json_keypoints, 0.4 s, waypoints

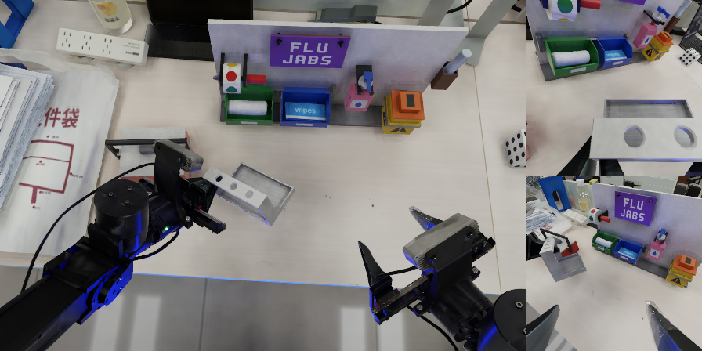R 267 -151 233, 76 51 -40, 55 -83 -1, 83. L 356 95 130, 66 -59 -47, -48 -81 35, 3. Camera 162 13 759, 31 1 -95, 5 -100 1
{"right": {"points": [175.6, -212.4, 280.7, 238.9, -108.5, 233.1, 295.7, -194.5, 232.5]}, "left": {"points": [277.1, 165.7, 186.0, 350.7, 85.5, 134.2, 361.6, 104.0, 126.1]}}

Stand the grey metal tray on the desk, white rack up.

{"right": {"points": [140.1, -283.8, 269.1, 232.3, -211.3, 211.3, 253.5, -313.0, 210.8]}, "left": {"points": [271.9, 151.0, 127.8, 356.2, 89.7, 67.4, 366.2, 107.0, 67.2]}}
